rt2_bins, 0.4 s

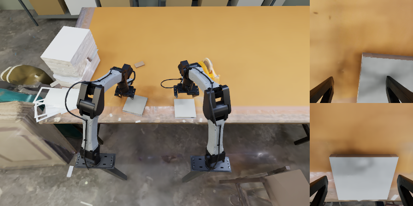R 387 -187 69, -2 -1 -100, 4 -100 0, 98. L 398 180 27, 1 -2 -100, -13 -99 2, 75. Camera -166 -25 950, 49 2 -87, 3 -100 -1

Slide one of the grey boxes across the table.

0 127 129 128 128 129 128 0 141 108 166 128 121 119 60
